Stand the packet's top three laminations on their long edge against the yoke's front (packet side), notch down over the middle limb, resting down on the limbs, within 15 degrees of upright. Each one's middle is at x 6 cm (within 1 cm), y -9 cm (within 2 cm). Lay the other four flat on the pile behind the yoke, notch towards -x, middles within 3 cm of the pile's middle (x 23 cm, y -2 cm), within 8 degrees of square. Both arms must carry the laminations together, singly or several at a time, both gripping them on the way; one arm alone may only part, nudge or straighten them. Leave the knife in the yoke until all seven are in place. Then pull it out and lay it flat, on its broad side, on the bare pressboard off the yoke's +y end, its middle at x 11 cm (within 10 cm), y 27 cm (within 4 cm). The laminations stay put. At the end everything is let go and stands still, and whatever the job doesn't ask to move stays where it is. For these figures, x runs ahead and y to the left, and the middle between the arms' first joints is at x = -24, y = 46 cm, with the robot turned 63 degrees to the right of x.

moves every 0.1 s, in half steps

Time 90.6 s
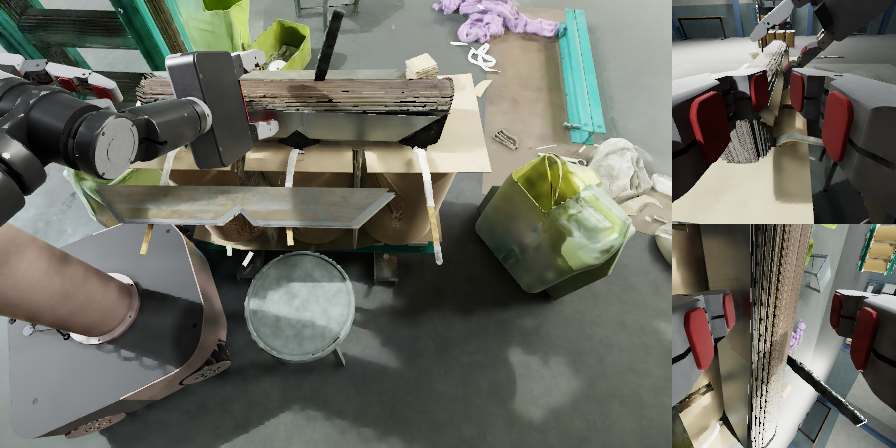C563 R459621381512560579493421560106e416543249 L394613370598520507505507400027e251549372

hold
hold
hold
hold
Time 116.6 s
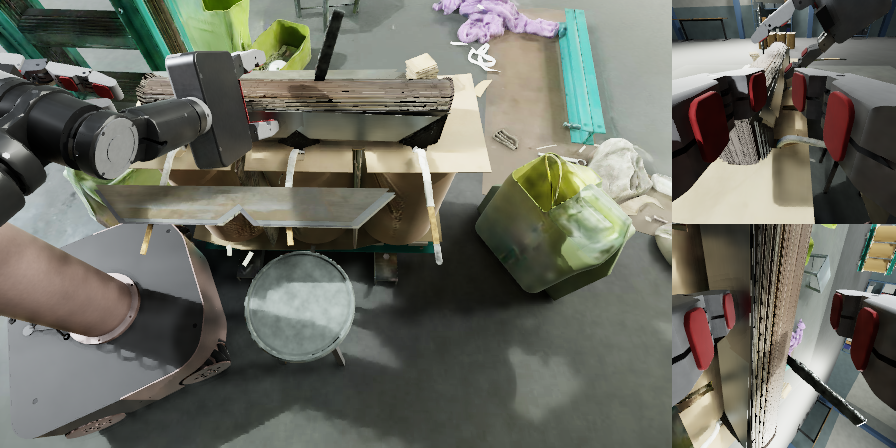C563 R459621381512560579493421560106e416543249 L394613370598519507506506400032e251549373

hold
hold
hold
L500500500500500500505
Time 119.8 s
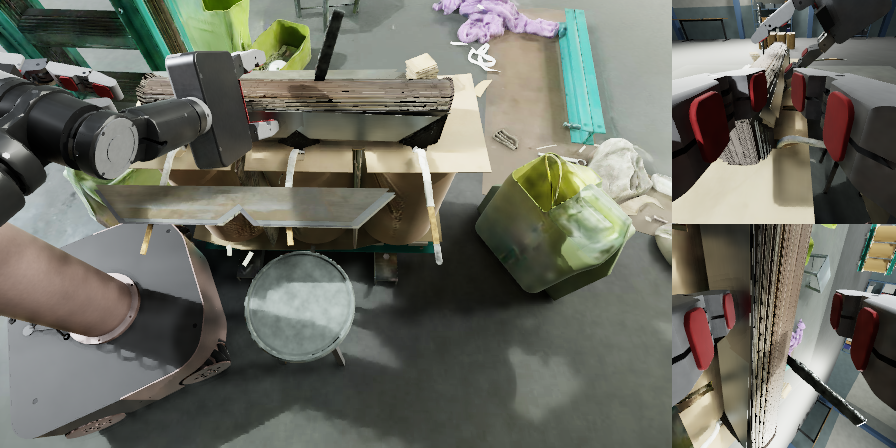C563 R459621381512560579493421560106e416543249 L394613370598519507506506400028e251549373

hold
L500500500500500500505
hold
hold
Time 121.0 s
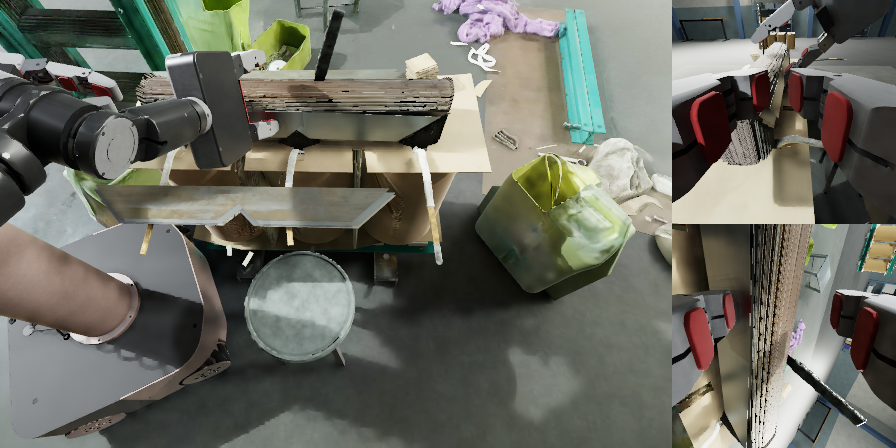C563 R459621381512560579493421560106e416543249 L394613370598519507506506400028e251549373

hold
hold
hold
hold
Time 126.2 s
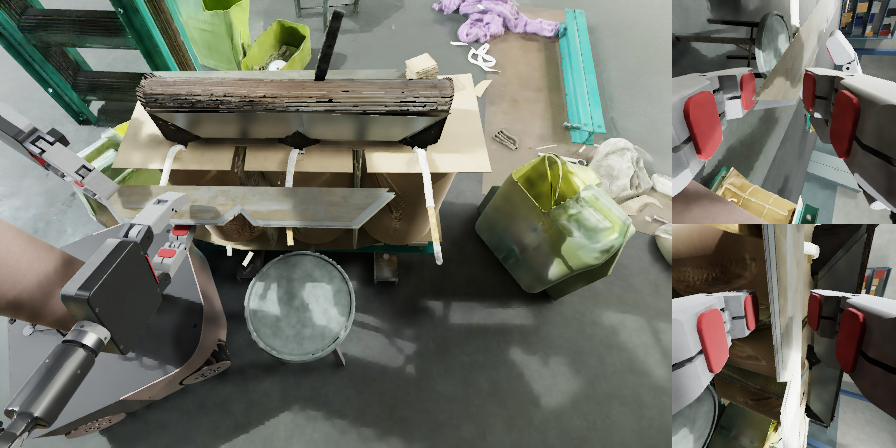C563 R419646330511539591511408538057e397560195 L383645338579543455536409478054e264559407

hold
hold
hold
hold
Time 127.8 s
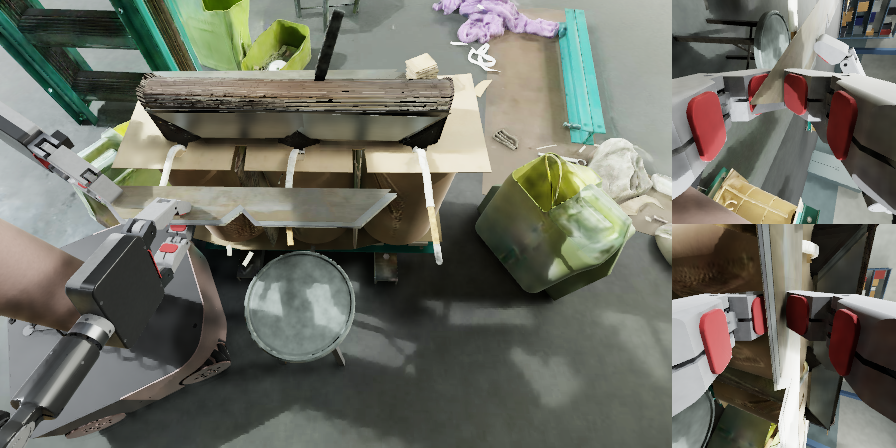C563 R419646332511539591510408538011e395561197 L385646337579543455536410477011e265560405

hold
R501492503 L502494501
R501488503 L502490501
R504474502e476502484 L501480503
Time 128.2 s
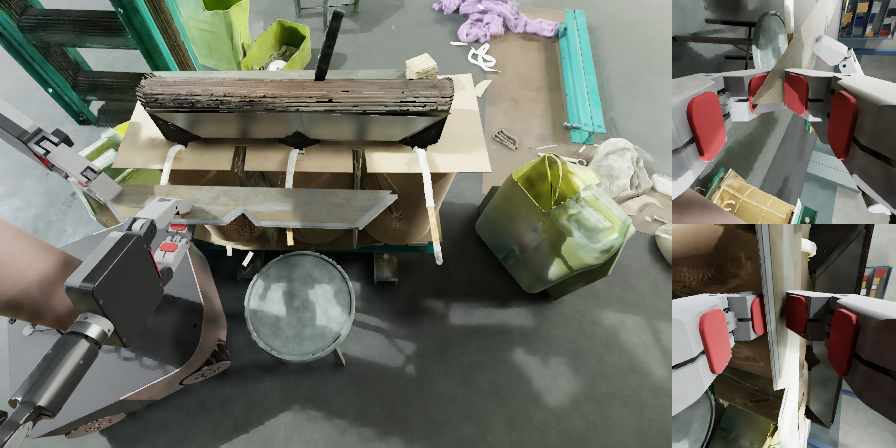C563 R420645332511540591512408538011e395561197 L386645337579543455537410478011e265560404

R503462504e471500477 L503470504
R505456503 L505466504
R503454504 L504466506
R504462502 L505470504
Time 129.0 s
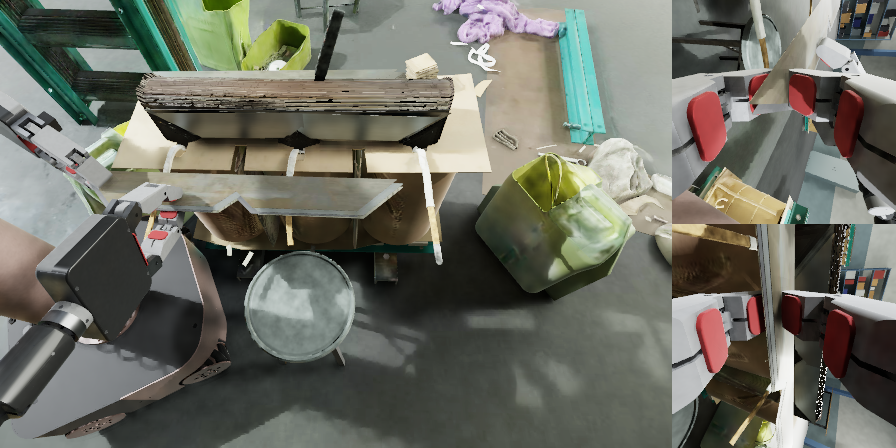C563 R420633333511540591510408539011e388561190 L387635338579542455537409478011e257557396

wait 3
R504478506499498497500 L503480504
R508456511 L507458508499502497500
R515430516500496496500 L515436516498504495500e488492503
R517410519500494496500 L516420518498506495500
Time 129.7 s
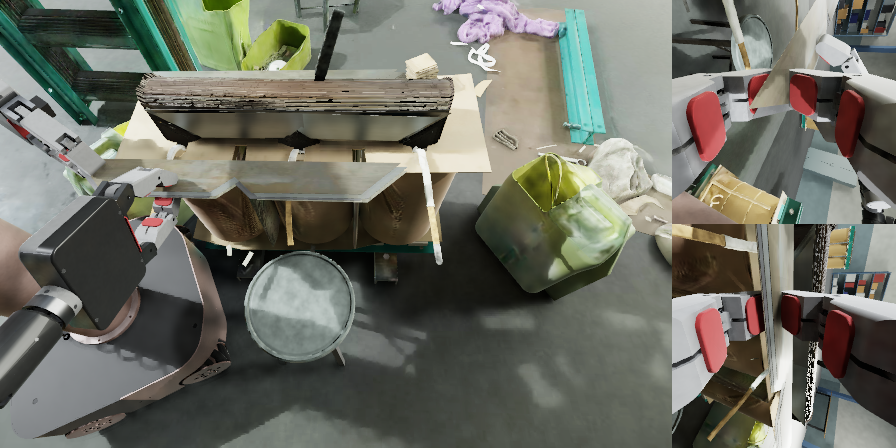C563 R422622335509541591508409540011e388560190 L389624340578540453534408479011e254555395

R520396527500494496500 L520406529499506493500
R521394534499494493500 L523400535499506493500
R523396555499494493500 L522406552499504493500
R521400574501494494500 L520412571499502493500
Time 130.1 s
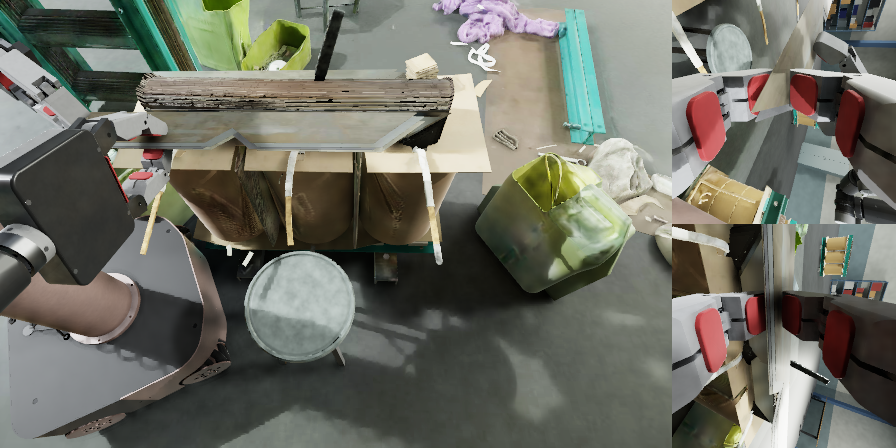C563 R425603343506542591505409542011e392561194 L393606348579536450530407480011e253554399

R519408600501496494500e525516611 L516422594500500496500
R517416619501498494500e518512636 L509426604503504495500e525416695
R513430628504498495500 L508432619502502492500e525400658
R510442630504496495500 L502460618503502495500
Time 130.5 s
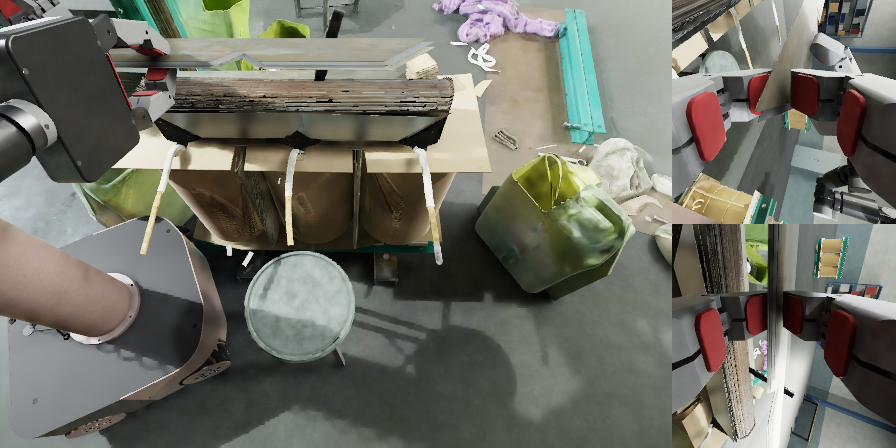C563 R429586370506541591500409541011e398561223 L397588374581531450526405483011e258537439

R509466628503496499500 L507470621498498495500
R508476630506496501500e501462620 L505482622497496496500
R506486624506496501500e498456612 L500492617495498496500
R503494616506498505500 L501496611495498496500e549440547
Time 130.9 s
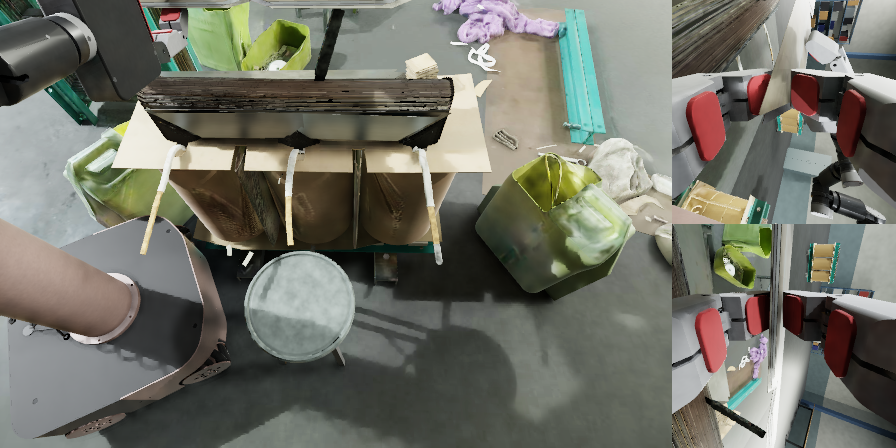C563 R430582397503537593500407537011e401553246 L398584400583526451523403488011e264521452

R502502594504498506500 L500504589493498501500e543456536
R501516564500500509500 L501504560491498505500
R503520537501504512500 L500508533488498507500
R499530511498504514500 L500508509484498510500
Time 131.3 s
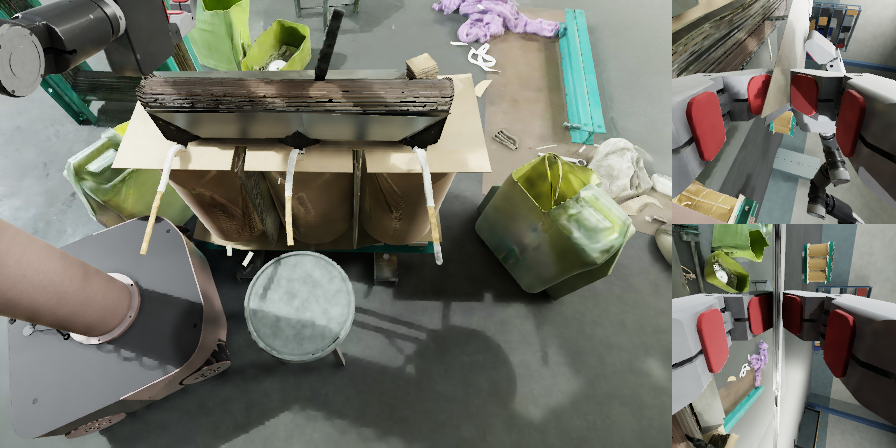C563 R430585409501536593508407536011e404545257 L398585411583525450527404497011e271515457

R501532498497504516500e522488499 L504508497483496512500
R502532492496504518500e523492493 L502512490483496512500
R501536487495504515500 L503510488483496512500
R501534489495506515500 L503510488483496512500
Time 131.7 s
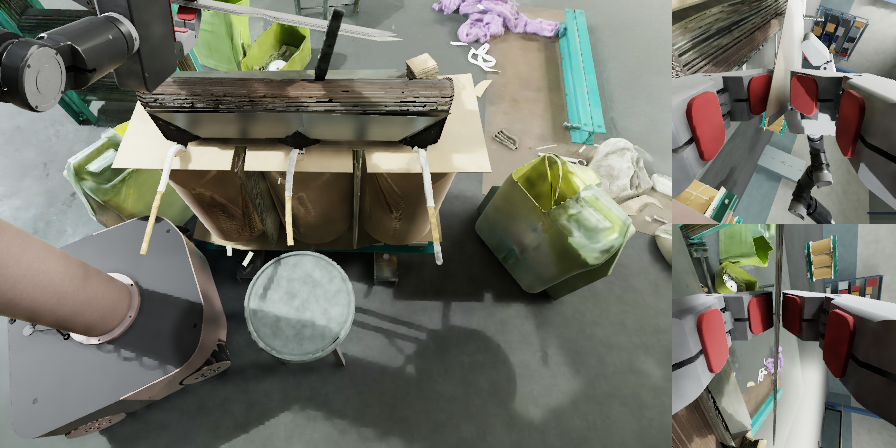C563 R431591407500538592520409537011e407543257 L398588409582527450536407509011e273515458

R500532491495504515500 L502510490486496511500
R500530491496504514500e520490496 L504508491486496511500
R502522492498504510500 L503506493489496508500
R502518492497500505500 L503504495493496506500
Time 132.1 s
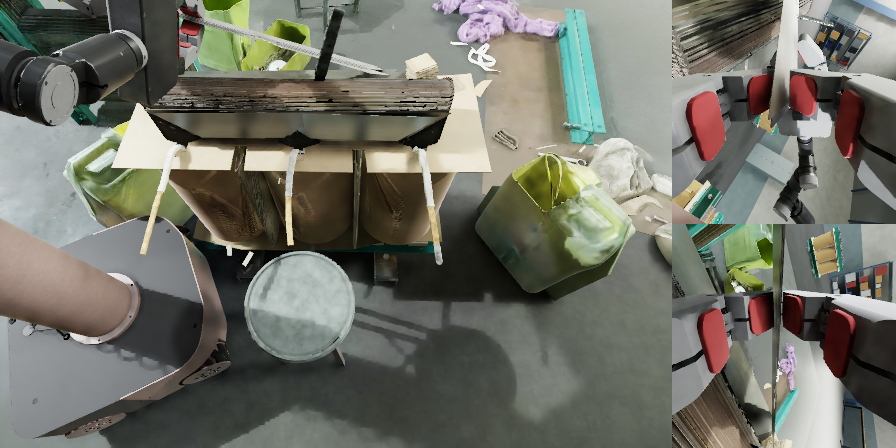C563 R431597405499541591532414539011e409542256 L399590407582528450543412520010e274516459

R502508496 L502504496496498505500
hold
hold
hold
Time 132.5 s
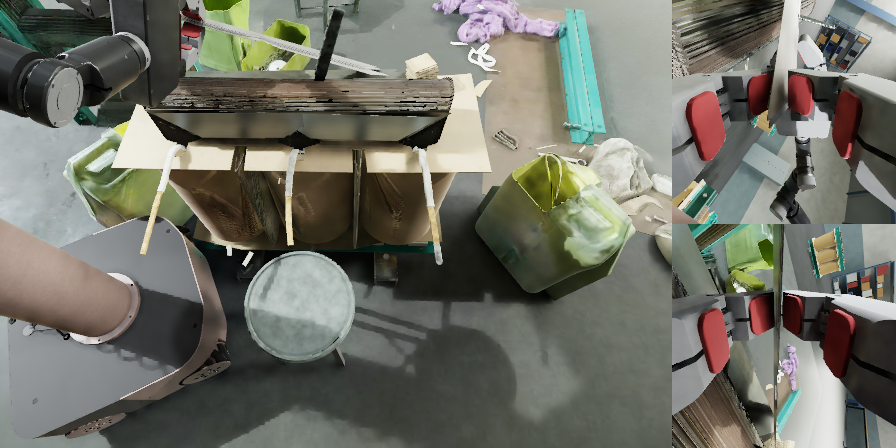C563 R431598405498541591532414539011e410542256 L399590407582528450544413522011e274516459

hold
R502500501501502503500 L502496501503502499500
L503492504505504498500
R501500503502504505500 L505488504507508499500
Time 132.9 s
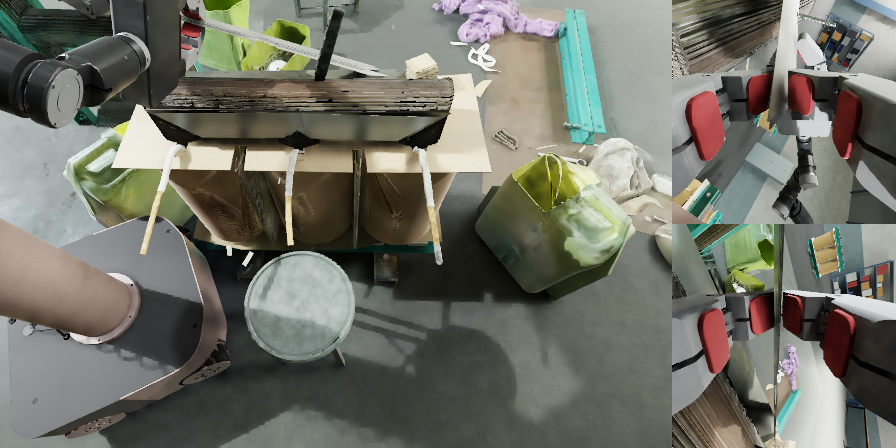C563 R431598405499541591534414539011e410542256 L399590407581529449544412519011e275514459

R502500505503506508500 L506484505507510499500
R504498506504506511500 L507482508510510498500
R504498506504506511500 L507484510512510499500
R504500506502508510500 L507482508509512500500
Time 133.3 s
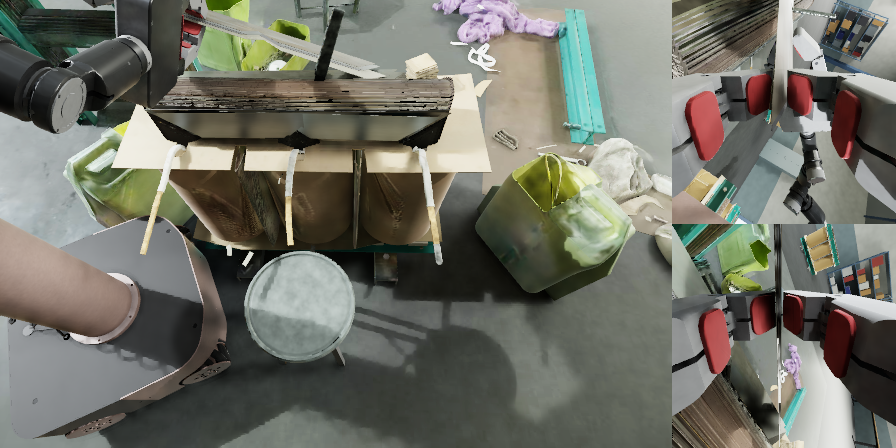C563 R432597407500538592541415535011e409541257 L400586409576533445545411509011e279510461

R504500506501508512500 L509480509509514500500
R502500505503506512500e507492503 L510482511509512500500
R504498506504506511500e512490503 L511480510509512500500
R504502502501504507500 L507486508506508501500
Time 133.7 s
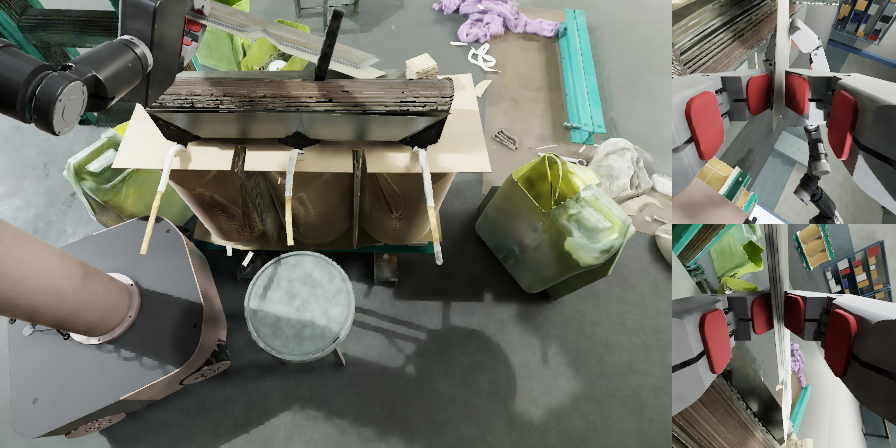C563 R433597408502536593548418531011e409540258 L402583411571537440546411500011e282507462

R502502501501502507500 L507488508504506500500
L503494504
L504496502
Re490504502
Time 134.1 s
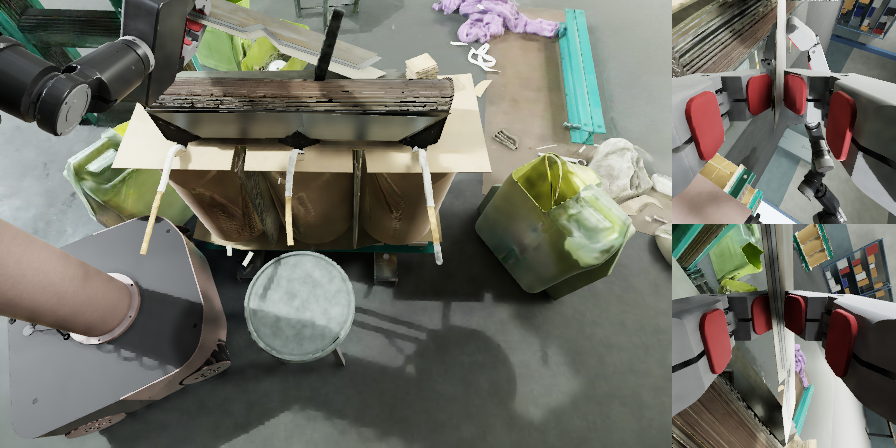C563 R433597408501536593549419531011e410539258 L402582411569538439546411497011e283507463

Re490506502
hold
hold
hold
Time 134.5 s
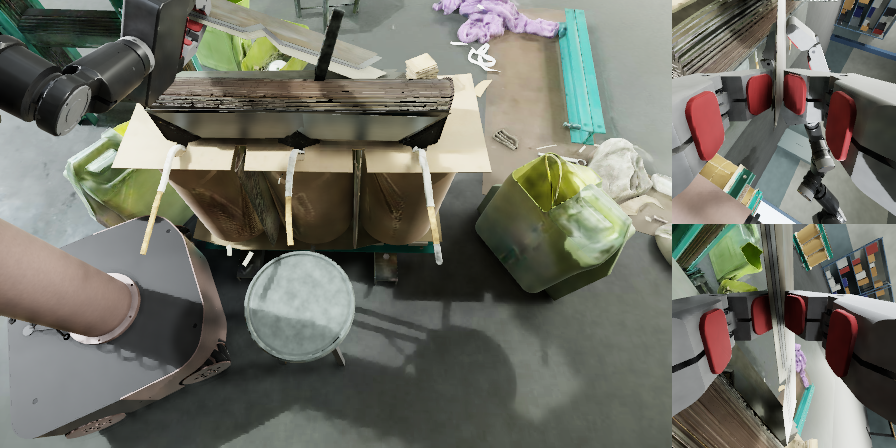C563 R433597408501536593550419531011e409539259 L402582411569538439546411497011e283507463

hold
R500500500500500500531 L500500500502500501500
R500500500500500500530 L499500502504502500500
R501496489501500498509 L497502505506506501500
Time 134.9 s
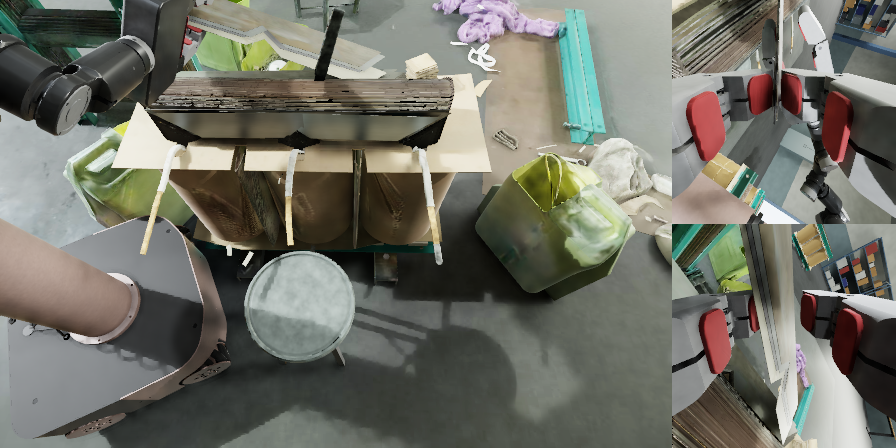C563 R433597408501536593550419530041e409539259 L402582411569539438546411495010e283507463

R500494480 L499502506509506500500
R499490460 L499504513514510498500
R499484446 L493510519518512500500
R498484424 L496512522523514498500e517482506
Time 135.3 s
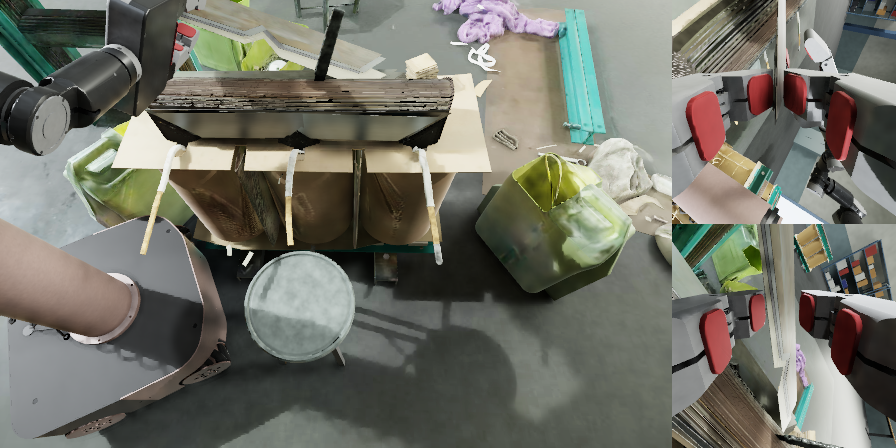C563 R432593399501535594549418530040e404551247 L401584414564545438545412482011e286506463

R491490405 L492516523525516498500
R487480392 L488522521528516498500
R483490377 L489524519531518495500
R479492371 L487528518531518495500
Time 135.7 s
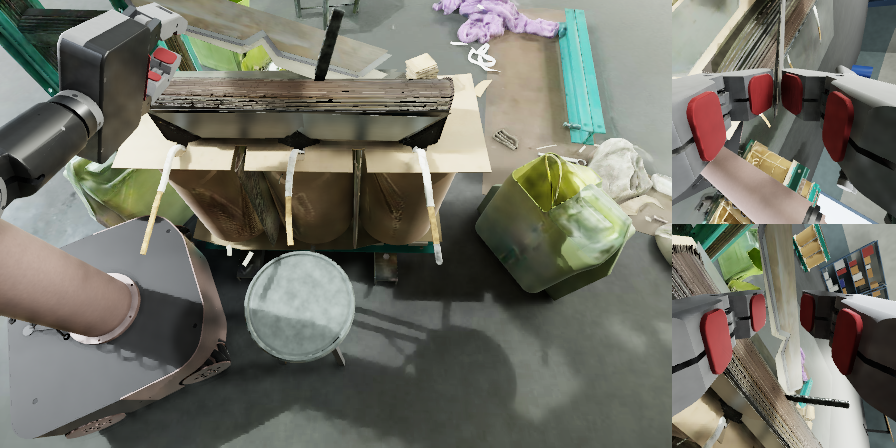C563 R429589375501535594550418530041e398561225 L398589418557557441539418458011e288503464

R478490373 L489528519530516497500
R480490373e460512393 L491522515524512496500
R480492373e458502392 L492516512520510496500
R484494402 L494508508512506499500
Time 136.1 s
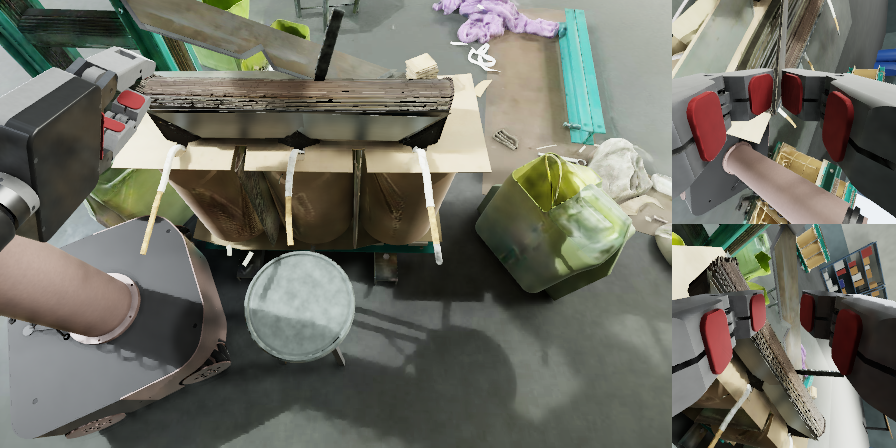C563 R424587351501535594550418529041e391564205 L396594420553564445533424443011e288501464

R486496421 L500500504
R494498457
R499504488
hold
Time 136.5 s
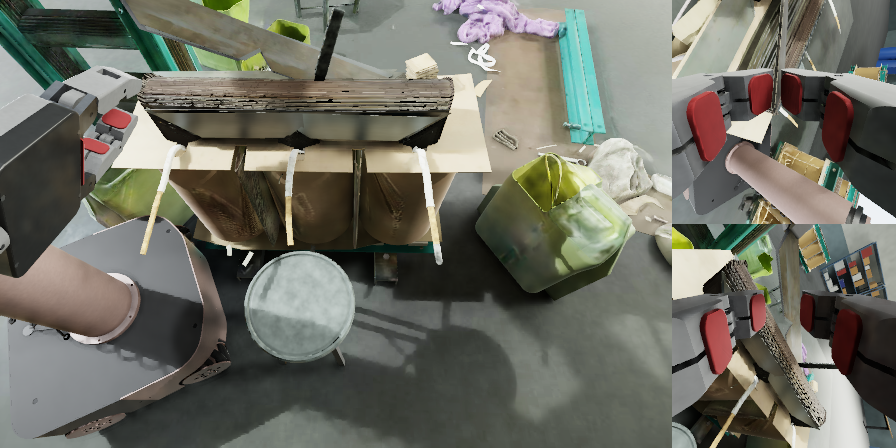C563 R422586341501535594550418530041e389562195 L396594420553565446532425442011e288501464

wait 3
L495514502498496499500
L490528502498492499500
L479548501497488501500
L477558502496484498500
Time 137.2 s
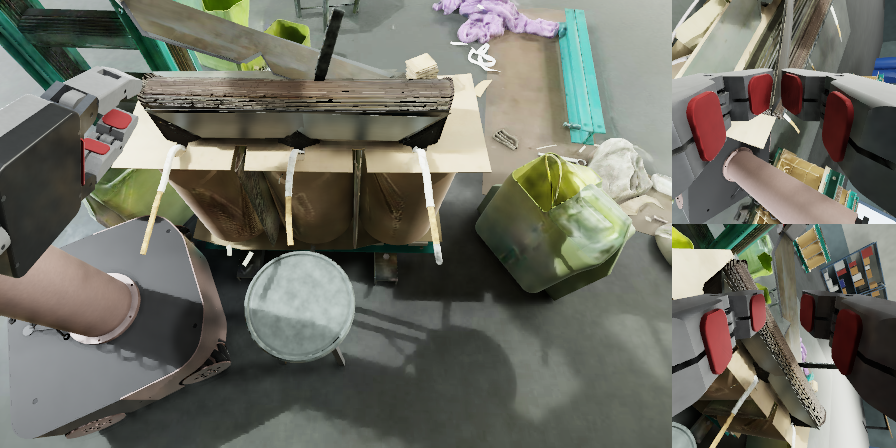C563 R422586341501535594550418530041e389562195 L395600421558563449534424445011e285502464

L472570502494484499500
L469578501490484502500
L479574501492484503500
L482574500492484503500
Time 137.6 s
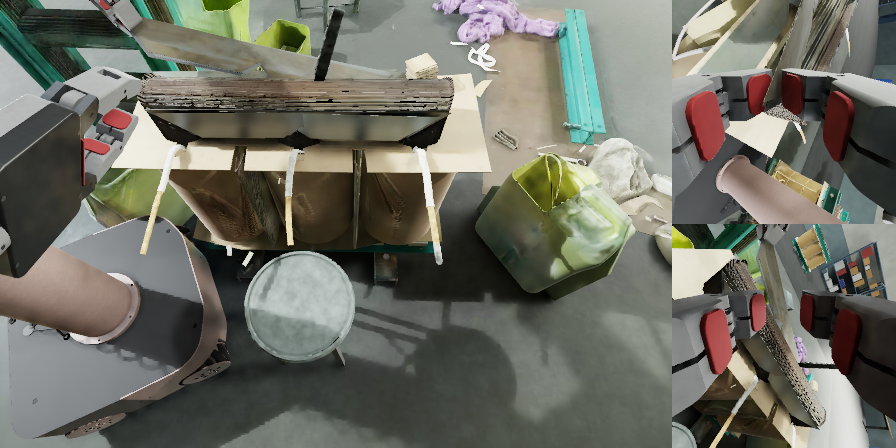C563 R422586341501535594549418530041e389562195 L390615422564561454541422453011e282509462

L488568501492484503500
L493566501491484505500
L498564499492486503500
L502562501491488505500
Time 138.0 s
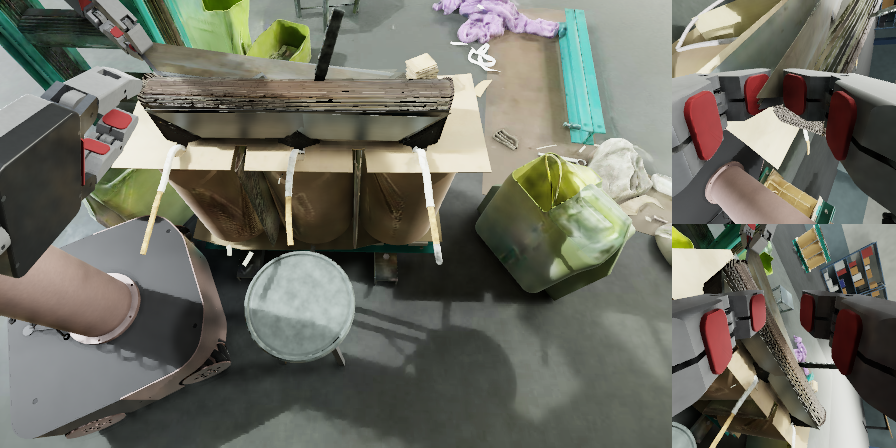C563 R422586341501535594549418530041e389562195 L388630423567561457547421462011e280522458

L505552498490490502500
L506548501493492501500
L506540501494496499500
L508530497495498497500
